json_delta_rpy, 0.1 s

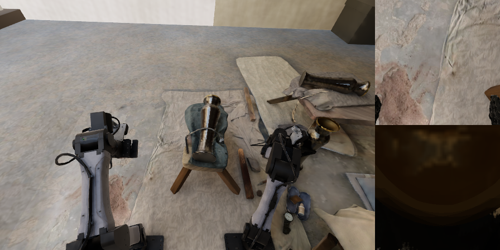R 364 -591 184, -24 -97 7, -97 24 5, 75. L 278 277 301, 48 0 -88, 2 -100 1, 94. Camera -115 28 870, 68 -1 -73, -2 -100 0

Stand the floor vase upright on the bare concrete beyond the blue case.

{"right": {"position": {"x": 0.1, "y": 0.5, "z": -5.4}, "rotation": {"roll": -0.1, "pitch": -0.2, "yaw": 0.1}, "grip": 0.37}}
